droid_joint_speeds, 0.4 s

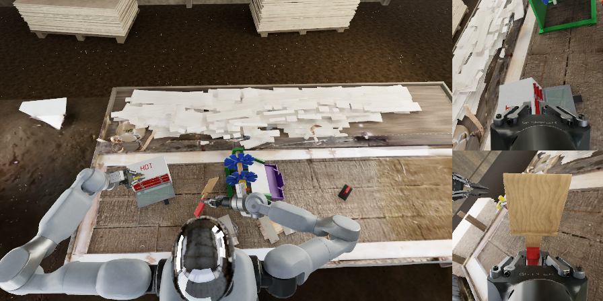R joints -20 34 -47 120 104 -22 13, 381 37 209, 29 79 -53, 49 -60 -63, 22. L joints -29 0 76 -104 -29 11 46, 494 335 264, 47 -43 -77, -88 -23 -41, 15. Camera -109 -34 1412, 54 -3 -84, -4 -100 2

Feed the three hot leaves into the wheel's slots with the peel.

[0.01, 0.45, 0.08, -0.11, 0.71, 0.27, 0.89, 1.00, 0.28, 0.35, 0.41, -0.61, 0.04, -0.27, -1.30, 0.75]
